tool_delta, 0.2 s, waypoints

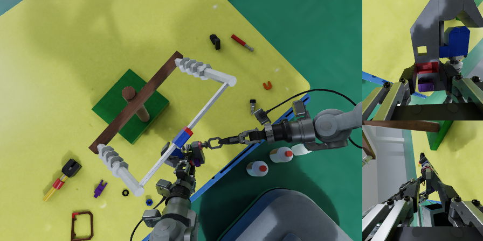R 124 802 89, -94 31 -14, 31 95 8, 31. L 31 863 43, 21 71 67, -29 -61 74, 34. Camera 957, 0 98 19, 100 0 0

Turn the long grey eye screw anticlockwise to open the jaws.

R502500512500500500499 L500500500500500500466
